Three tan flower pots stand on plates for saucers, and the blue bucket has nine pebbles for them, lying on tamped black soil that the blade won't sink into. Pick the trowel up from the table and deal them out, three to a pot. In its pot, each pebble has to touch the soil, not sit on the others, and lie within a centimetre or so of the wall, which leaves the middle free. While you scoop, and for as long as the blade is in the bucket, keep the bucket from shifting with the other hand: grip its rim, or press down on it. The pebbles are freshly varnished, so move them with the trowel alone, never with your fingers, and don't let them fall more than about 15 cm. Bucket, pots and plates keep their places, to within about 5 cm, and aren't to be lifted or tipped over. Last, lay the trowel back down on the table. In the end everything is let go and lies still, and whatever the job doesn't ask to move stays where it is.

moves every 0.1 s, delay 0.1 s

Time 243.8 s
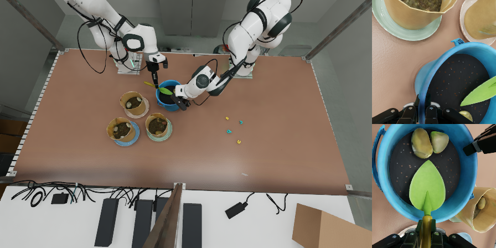C572 R450712388503587452518452414017e355594459 L489724364463592515433462564011e597612421

R519510506499505501490 L506505500
R521511507499505500490e531498497 L506505500
R522511508499505500490 L506505500
R523510508499504500490 L506505500
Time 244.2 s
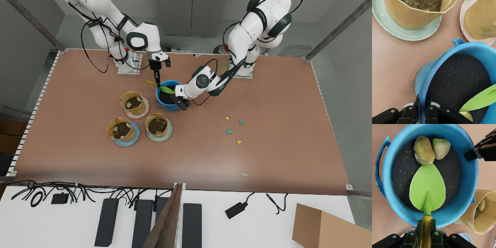C572 R454713391503587451517451414017e358593459 L489724364463592515433462564011e597612421

R521509506499504501490 L506505500
R518508502499504502490 L506505500
R516507501499504502490 L506505500
R515507501499504502490 L506505500
